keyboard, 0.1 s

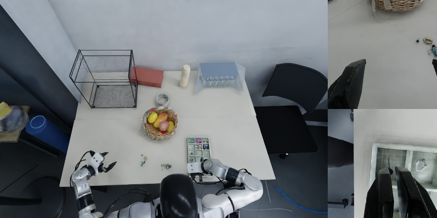R 182 1016 162, -37 93 -4, -4 3 100, 5. L -257 911 215, 58 50 64, 74 -1 -67, 63. Camera 1056, 1 88 48, 100 -1 0

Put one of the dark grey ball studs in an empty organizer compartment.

R> f2 x5
